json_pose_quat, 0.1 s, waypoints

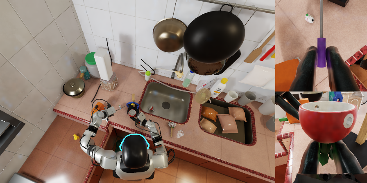R 342 16 75, 57 80 -18, 81 -59 -4, 17. L 367 183 77, 49 -37 -79, -84 -45 -31, 12. Camera -105 -2 1131, 54 -2 -84, -1 -100 2
{"right": {"position": [0.342, 0.016, 0.075], "rotation": [0.305, -0.691, -0.335, -0.563], "gripper": 0.017}, "left": {"position": [0.367, 0.183, 0.077], "rotation": [0.019, 0.786, -0.526, 0.324], "gripper": 0.012}}

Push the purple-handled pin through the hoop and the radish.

{"right": {"position": [0.342, 0.016, 0.074], "gripper": 0.000}, "left": {"position": [0.379, 0.185, 0.094], "rotation": [-0.010, 0.722, -0.591, 0.359], "gripper": 0.000}}
